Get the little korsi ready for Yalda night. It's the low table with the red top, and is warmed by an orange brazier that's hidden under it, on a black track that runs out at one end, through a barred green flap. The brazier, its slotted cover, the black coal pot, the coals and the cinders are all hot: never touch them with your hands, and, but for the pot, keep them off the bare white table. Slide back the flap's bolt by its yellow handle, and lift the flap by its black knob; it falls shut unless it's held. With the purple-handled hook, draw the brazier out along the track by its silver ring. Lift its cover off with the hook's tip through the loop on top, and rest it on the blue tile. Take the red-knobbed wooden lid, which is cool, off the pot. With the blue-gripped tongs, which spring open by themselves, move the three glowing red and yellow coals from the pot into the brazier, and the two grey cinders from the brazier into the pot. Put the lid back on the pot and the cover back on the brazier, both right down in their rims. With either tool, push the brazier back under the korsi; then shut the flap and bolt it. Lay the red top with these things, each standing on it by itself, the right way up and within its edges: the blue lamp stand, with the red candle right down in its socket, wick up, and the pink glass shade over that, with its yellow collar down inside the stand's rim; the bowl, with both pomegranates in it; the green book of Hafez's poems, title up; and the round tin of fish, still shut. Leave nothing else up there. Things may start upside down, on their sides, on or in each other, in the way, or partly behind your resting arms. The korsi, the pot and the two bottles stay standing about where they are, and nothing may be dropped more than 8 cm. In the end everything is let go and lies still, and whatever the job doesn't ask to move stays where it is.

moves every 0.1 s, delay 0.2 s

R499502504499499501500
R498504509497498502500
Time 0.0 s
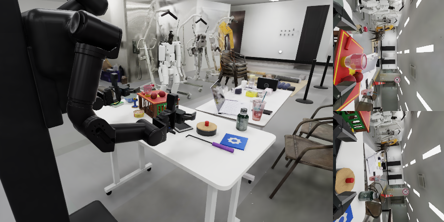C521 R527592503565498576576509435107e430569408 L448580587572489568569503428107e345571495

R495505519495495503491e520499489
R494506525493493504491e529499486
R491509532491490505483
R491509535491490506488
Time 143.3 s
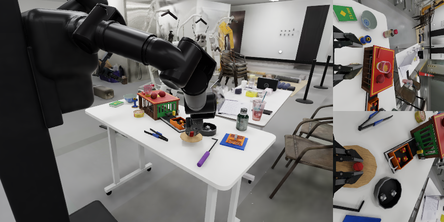C521 R529619486501577564600500497024e504519391 L422571585568557545555500416042e308497560

R503494502
R504489503
R512484510
R518483515
R526486522
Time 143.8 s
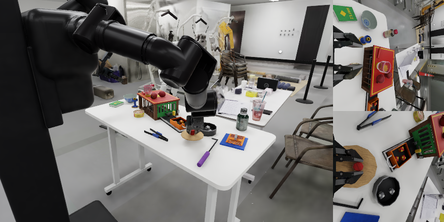C521 R531616487502577563600501497024e504519392 L422571585568557545555500416042e308497560

R528490525501499499490
R526493523
R524497521
R521501519
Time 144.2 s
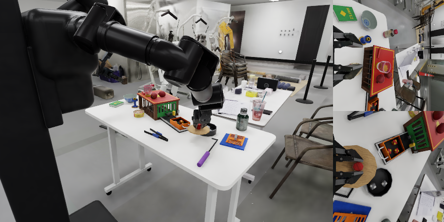C521 R543611496502577564600500497024e506520399 L422571585568557545555500416042e308497560

R518501517
R514501514501500500490
R509501509
R506502507
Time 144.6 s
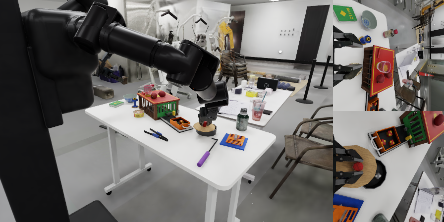C521 R550612502502576564600499497024e508522406 L422571585568557545555500416042e308497560

R507502507
R506502507
R505502506
R504502506
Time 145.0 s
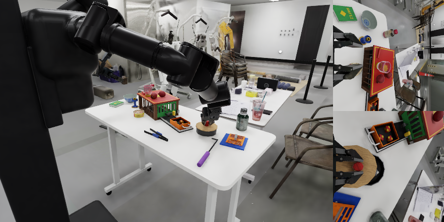C521 R553612504502576565600499497024e508524409 L422571585568557545555500416042e308497560

R504502505
R502503504
R501504503
R499503503
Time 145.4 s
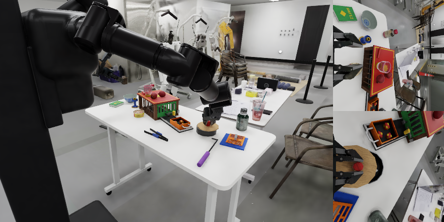C521 R555613505503576565600499497024e508525412 L422571585568557545555500416042e308497560

R498502501
R498502500
R498502500
R498502500
